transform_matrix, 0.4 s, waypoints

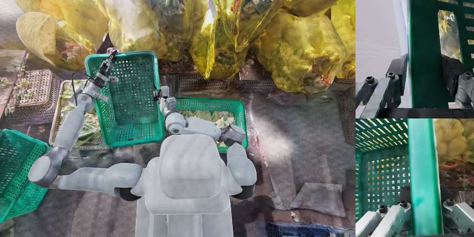R 526 152 563, 88 37 -29, 30 -92 -26, 19. L 615 334 726, 80 -54 27, 40 15 -90, 38. Camera -29 28 1497, 35 0 -94, -1 -100 -1
right matrix: 0.363 0.304 0.881 0.526 -0.142 -0.916 0.375 0.152 0.921 -0.262 -0.289 0.563; gripper: 0.019
left matrix: -0.449 0.403 0.797 0.615 -0.828 0.146 -0.541 0.334 -0.334 -0.903 0.268 0.726; gripper: 0.038

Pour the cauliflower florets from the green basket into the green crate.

right matrix: 0.417 0.295 0.860 0.511 -0.103 -0.925 0.367 0.164 0.903 -0.241 -0.355 0.531; gripper: 0.000
left matrix: -0.461 0.349 0.816 0.613 -0.847 0.102 -0.522 0.354 -0.266 -0.932 0.248 0.678; gripper: 0.000
